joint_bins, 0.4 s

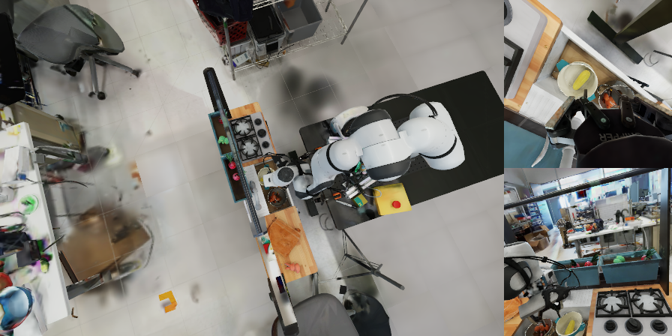R joints -2 53 -1 -115 0 170 -42, 553 -25 139, 2 -1 -100, -63 77 -2, 61. Camera 721 45 1360, -4 -15 -99, -96 27 0

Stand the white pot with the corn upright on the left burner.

128 128 128 128 128 128 127 171
